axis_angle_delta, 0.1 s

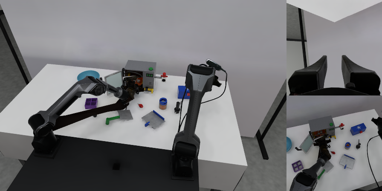R 518 -449 197, 75 -48 -45, 59 80 14, 24. L 572 20 39, 94 1 -34, -1 100 0, 10. Camera -498 -229 888, 75 13 -65, 18 -98 0

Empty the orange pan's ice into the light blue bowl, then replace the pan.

right position: 0.0 0.0 0.0; gripper: 2.4
left position: -0.5 0.0 0.2; rotation: -0.71 -0.02 0.71 0.2; gripper: 0.0
